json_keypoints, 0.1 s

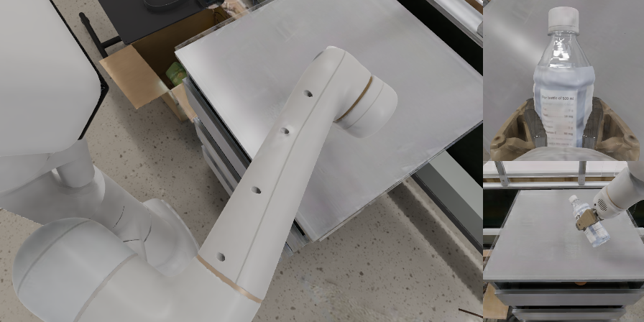R 527 -98 96, 37 39 -84, 59 -80 -11, 61. Camera 182 -310 685, 21 29 -93, 82 -58 0
{"arm": {"points": [482.9, -144.9, 197.4, 503.5, -66.0, 100.5, 550.8, -130.7, 91.5]}}

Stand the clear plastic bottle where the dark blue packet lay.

{"arm": {"points": [468.5, -149.6, 191.3, 506.4, -68.0, 109.4, 534.3, -96.6, 103.8]}}
